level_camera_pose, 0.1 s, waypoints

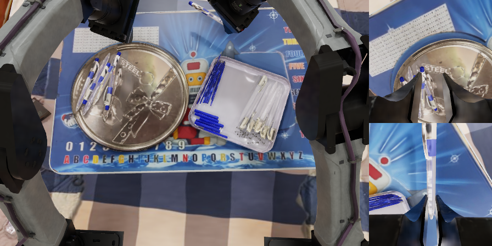R 94 675 449, -38 89 26, 59 2 81, 10. L -145 638 407, 23 88 41, 91 -5 -40, 30. Camera 733, -1 95 30, 100 2 0
R524669362462589526559502581010 L464660352523588541591495460030

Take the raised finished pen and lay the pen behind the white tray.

R522678363462589525558502582005 L459667349514594532591501458030
